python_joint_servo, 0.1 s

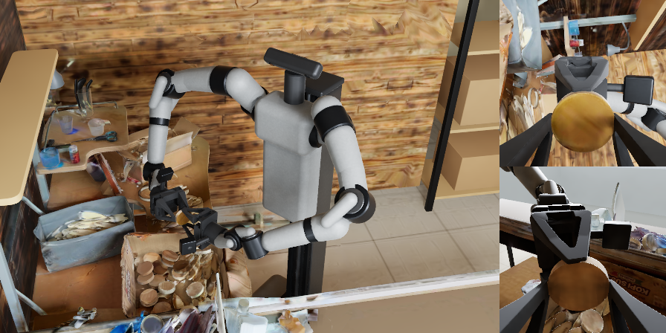R joints -48 72 -90 -97 57 -58 -43, 380 -131 210, 24 97 0, 97 -24 8, 48. L joints -51 41 -80 -102 124 23 -33, 381 -112 210, 2 -100 2, -8 2 100, 48. Torso joints 584. Base. Camera 1260 843 1267, -64 -52 -56, -63 77 0
right.servo_j([-0.841, 1.262, -1.577, -1.697, 0.997, -1.016, -0.744])
right.gripper.move(0.048)
left.servo_j([-0.888, 0.723, -1.404, -1.786, 2.161, 0.395, -0.568])
left.gripper.move(0.048)
torso.move(0.584)
base.move(0.000, 0.000, 0.000)

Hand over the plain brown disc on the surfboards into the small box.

right.servo_j([-0.842, 1.262, -1.577, -1.700, 0.997, -1.016, -0.742])
right.gripper.move(0.042)
left.gripper.move(0.066)
